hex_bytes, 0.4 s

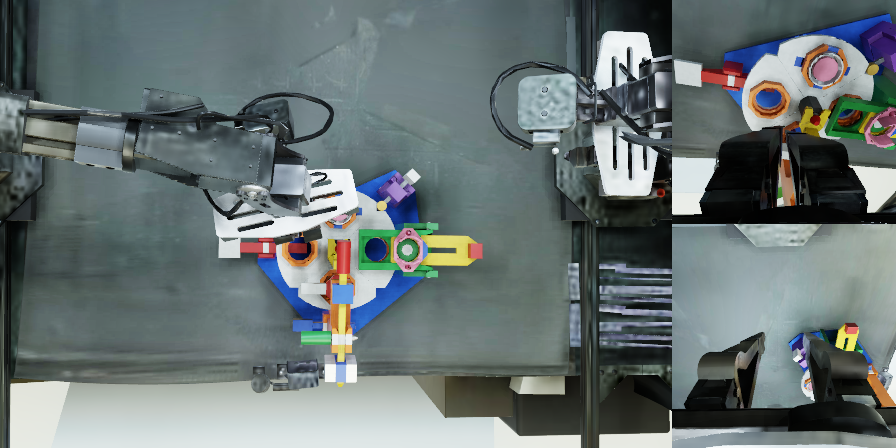R 293 611 117, -9 100 0, -1 0 -100, 37. L -4 686 11, 16 96 -23, 97 -11 22, 0. Camera 852, 6 100 3, 100 -6 0

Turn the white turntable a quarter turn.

8008008008008008006A37F47A598D7C67FC7D1FFF
